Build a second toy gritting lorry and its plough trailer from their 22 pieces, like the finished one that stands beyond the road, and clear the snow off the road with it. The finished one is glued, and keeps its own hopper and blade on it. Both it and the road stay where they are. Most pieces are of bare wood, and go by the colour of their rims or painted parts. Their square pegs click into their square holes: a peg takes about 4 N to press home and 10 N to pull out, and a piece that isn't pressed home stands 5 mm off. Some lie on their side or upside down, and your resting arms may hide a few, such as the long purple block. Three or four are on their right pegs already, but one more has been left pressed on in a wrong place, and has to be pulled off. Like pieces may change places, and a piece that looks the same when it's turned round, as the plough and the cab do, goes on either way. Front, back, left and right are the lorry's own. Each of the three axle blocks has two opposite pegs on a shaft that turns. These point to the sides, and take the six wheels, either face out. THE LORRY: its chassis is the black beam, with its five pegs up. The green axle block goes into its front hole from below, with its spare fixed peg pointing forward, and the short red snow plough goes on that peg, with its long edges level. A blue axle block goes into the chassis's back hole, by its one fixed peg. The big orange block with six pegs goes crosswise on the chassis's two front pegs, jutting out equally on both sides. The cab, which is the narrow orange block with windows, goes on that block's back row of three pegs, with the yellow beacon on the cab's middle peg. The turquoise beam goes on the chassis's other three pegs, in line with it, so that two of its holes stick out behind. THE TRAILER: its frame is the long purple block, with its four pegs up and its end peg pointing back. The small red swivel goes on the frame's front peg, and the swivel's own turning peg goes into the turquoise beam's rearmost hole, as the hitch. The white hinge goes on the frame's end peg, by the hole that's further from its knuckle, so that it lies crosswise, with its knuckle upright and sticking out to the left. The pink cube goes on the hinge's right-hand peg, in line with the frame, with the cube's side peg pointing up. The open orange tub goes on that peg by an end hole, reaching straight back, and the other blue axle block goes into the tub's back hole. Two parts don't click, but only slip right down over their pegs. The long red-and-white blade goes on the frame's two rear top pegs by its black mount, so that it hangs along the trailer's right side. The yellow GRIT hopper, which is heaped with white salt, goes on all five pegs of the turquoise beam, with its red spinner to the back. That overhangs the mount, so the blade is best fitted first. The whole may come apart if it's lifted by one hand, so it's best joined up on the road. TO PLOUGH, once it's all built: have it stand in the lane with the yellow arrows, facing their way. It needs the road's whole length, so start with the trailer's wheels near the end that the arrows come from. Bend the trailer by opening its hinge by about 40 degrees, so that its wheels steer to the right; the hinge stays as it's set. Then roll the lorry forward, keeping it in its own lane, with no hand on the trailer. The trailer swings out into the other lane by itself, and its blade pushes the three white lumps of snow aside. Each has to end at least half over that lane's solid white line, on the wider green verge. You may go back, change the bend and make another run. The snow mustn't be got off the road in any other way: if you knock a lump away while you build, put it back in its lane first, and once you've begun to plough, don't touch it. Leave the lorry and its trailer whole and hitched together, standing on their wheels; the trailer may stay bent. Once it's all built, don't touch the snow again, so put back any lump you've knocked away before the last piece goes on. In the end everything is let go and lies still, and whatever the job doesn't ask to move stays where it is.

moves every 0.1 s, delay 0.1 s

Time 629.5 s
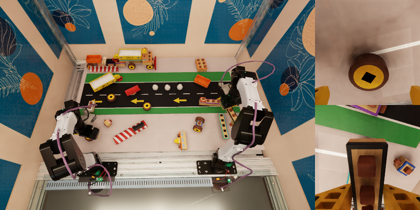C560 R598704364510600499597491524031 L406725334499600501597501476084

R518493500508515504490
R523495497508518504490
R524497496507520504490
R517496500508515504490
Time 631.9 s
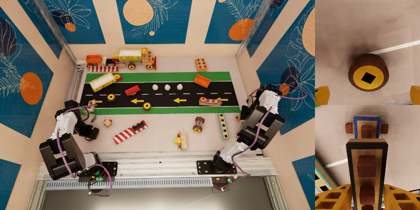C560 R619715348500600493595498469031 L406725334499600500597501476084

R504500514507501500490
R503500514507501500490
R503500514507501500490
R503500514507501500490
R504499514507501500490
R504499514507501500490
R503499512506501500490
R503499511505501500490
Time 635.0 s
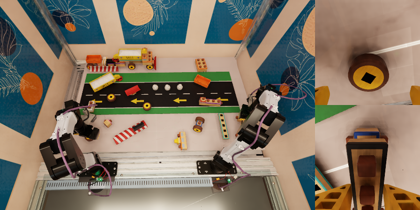C560 R620718352499600498594500467031 L406725334499600500597501476084

R499507498
R500505499
R500503499
R500503498
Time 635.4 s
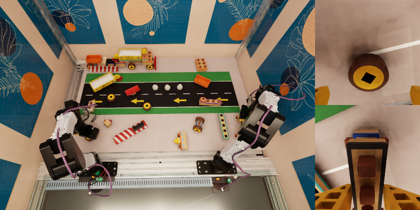C560 R621719352500600498594500467031 L406725334499600500597501476084

R499502498
R499502498
R499502498
R499502498
R499502498
R499502498
R499502498
R500502498
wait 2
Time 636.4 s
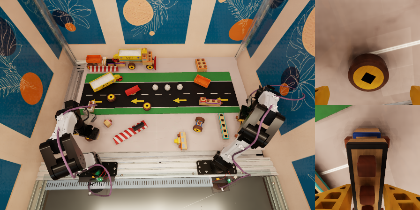C560 R620719351499600497594500467031 L406725334499600500597501476084

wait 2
R500503500
R499506501
R499506501
R500504501
R501501502
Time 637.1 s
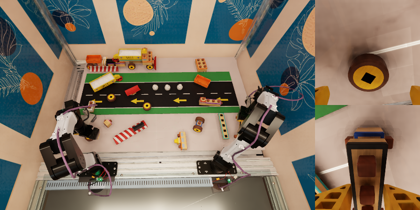C560 R620721351499600497595500468031 L406725334499600500597501476084

hold
hold
hold
hold
R502500500
R503500500
R502500500
R502500500
R502499499
R502499499
R502499499
R502499499
R502499499
R502499500
hold
R502499500
R502499499
R502499500
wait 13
R501500500
R501502500
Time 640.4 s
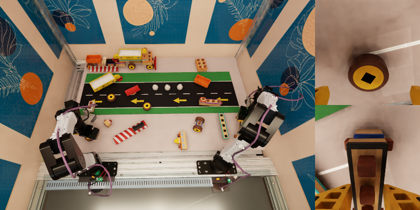C560 R620721351499600497595500468031 L406725334499600500597501476084

R500503500
R499504501
R499505500
R498506500
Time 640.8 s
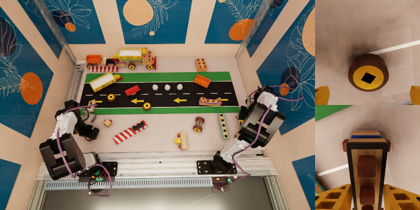C560 R621721352500600497595499467031 L406725334499600500597501476084

R498506499
R497506498
R497505498
R497506498
R497505498
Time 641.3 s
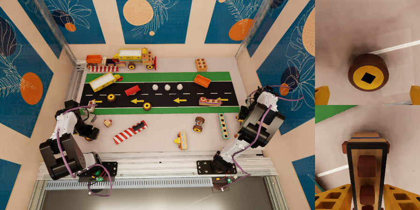C560 R621721352501600498595499468031 L406725334499600500597501476084

R497505497
R497505497
R497505497
R497505497
R496505498
R496505498
R492504493498501502490
R488503490496501503490
R487503488496501504490
R486504486495501504490
R491503485495502503490
R497503485495502501490
R501503490496502500490
R506502495498502499490
R505502501499502499490
R504502506501502499490
R499502506501501500490
R495502506501501501490
R491502502499501502490
R489503497498501503490
R490503494497501503490
R491503490496501503490
R494503489496502502490
R497503489496502501490
R499503493497501501490
R501502496498501500490
R500502499
R500502501499501500490
R498502501
R495502501499501501490
R494502499
R494503497498501502490
R496503496
R497502496
R496504497
R496506497498501501490
R496506497
R496505497
R496505497
R496505497
R496505497
R496505497
R496505497
R497505497
R491503492497501503490
R484501488495501504490
R484501485495496505490
R483502481494491506490
R492501480493492504490
R501501479493493502490
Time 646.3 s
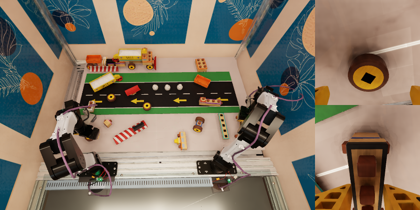C560 R621722352501600498596499471031 L406725334499600500597501476084

R506500488495500499490
R511499497498506497490
R508498507501511497490
R506498516504516497490
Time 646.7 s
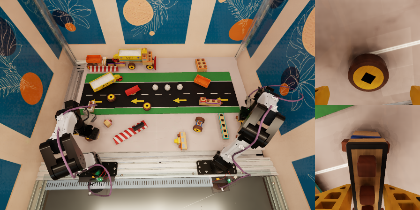C560 R621721351501600498596499471031 L406725334499600500597501476084

R499498517504515499490
R492499516504512501490
R488500509501504502490
R484501501499498504490
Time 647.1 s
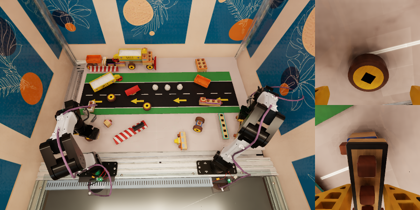C560 R621721352502600497592497460031 L406725334499600500597501476084

R487501493498492505490
R490501488497487505490
R496501487497485504490
R501501487497486503490
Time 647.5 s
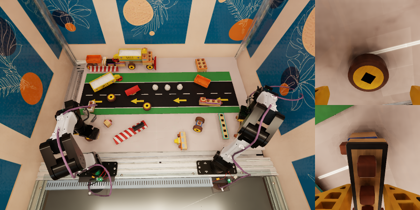C560 R621721352502600497594497467031 L406725334499600500597501476084

R503500492498491501490
R504500498500497500490
R501500503501505500490
R498499508502510500490
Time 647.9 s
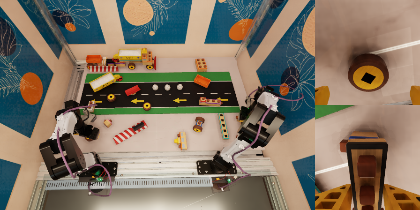C560 R622721351502600498596497473031 L406725334499600500597501476084

R494500509502514501490
R491500509502515502490
R490500505501511502490
R489500502500506503490
